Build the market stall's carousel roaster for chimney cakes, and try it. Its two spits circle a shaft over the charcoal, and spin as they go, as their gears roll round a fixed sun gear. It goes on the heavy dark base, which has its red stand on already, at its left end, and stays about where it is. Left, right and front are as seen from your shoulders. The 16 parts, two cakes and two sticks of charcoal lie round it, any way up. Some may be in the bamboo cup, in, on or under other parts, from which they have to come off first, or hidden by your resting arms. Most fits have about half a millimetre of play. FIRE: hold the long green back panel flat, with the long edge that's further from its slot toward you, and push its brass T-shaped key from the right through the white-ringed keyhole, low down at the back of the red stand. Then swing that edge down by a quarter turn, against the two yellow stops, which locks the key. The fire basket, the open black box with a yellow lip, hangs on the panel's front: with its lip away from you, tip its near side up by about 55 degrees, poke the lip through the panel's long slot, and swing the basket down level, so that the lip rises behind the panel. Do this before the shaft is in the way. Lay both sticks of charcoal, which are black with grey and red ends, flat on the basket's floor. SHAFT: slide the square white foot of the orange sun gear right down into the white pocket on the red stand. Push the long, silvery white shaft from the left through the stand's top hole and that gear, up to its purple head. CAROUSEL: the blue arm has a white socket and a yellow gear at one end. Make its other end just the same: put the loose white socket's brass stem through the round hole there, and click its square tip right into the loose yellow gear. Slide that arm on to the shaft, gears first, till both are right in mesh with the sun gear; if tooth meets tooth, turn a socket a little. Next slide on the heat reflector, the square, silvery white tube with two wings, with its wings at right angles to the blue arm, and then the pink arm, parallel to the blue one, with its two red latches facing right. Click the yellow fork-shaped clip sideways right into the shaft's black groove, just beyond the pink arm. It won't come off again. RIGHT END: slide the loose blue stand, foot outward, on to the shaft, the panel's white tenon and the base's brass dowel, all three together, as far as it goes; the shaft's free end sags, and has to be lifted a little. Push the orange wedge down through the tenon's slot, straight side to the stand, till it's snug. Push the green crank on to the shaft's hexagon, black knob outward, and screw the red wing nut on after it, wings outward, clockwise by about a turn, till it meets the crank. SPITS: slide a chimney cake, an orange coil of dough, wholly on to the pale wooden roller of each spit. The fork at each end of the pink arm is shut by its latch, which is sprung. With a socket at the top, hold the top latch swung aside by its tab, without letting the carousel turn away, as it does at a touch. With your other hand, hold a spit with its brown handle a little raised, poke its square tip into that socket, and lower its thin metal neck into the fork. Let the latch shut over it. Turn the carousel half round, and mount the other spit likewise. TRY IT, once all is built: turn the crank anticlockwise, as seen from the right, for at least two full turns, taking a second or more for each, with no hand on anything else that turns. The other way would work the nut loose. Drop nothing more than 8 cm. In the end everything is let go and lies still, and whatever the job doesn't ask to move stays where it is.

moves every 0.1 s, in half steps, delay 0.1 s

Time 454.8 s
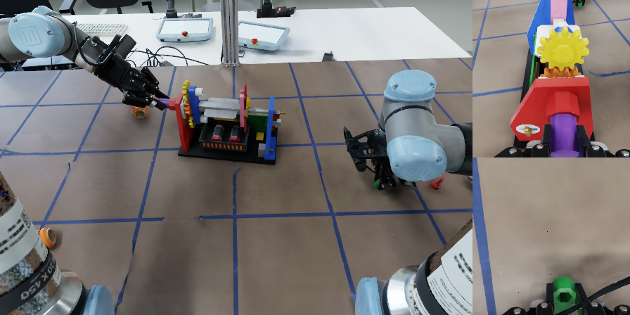C550 R593651352522598503493499600024 L449617396574566491484504401027

R500502500500500502476 L502498500500500500473
R500502498500500502476 L502498500500500500473
hold
hold
